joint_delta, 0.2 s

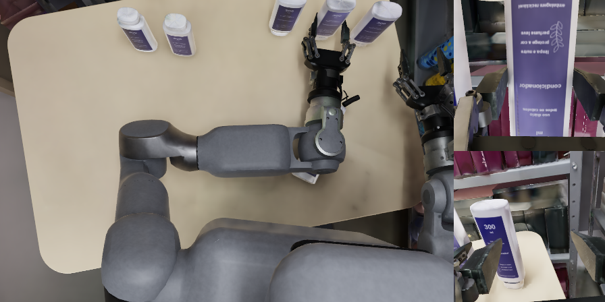R joints -94 69 44 135 27 -26 -2, 452 -244 179, 96 18 -23, 17 -98 -4, 73. L joints 27 -78 53 -100 135 -7 81, 525 -69 114, 98 -1 -18, 1 100 3, 58. Camera 146 117 1045, 7 0 -100, 11 -99 0

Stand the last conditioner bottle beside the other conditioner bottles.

R500500500500500500500501 L538493471515540492469459
